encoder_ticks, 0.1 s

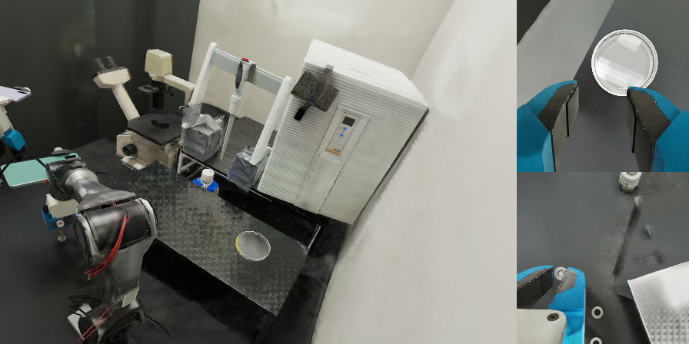R joints 68 76 -50 -2 34 137, 155 58 72, 21 44 -87, 91 -42 1, 16. L joints 22 67 -64 3 69 132, 250 382 97, 27 13 -95, 39 -92 -1, 44. Camera -242 -525 782, 82 19 -54, 38 -88 27
2822,2908,1474,2020,2434,3611,16,2304,2812,1325,2085,2835,3555,44

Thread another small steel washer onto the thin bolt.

2821,2948,1412,2027,2513,3602,2,2304,2812,1325,2085,2835,3555,44
